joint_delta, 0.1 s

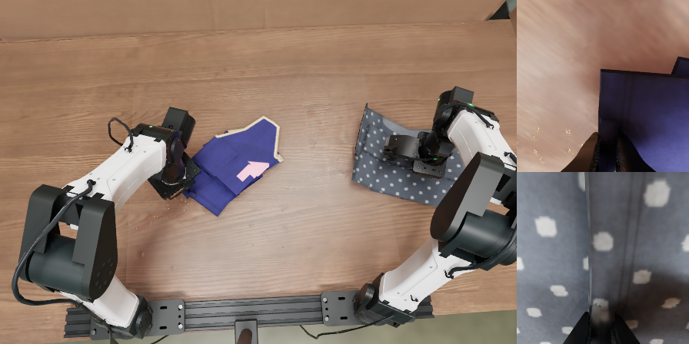R joints -25 115 76 -53 8 -95, 314 -427 25, -6 -15 -99, 94 -34 0, 12. L joints -18 108 66 -52 -2 -56, 293 163 21, -6 3 -100, 62 -78 -6, 12. Camera 68 -11 828, 30 -2 -95, -5 -100 0

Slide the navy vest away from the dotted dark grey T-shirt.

R537498504487501546488 L589449466506492703488
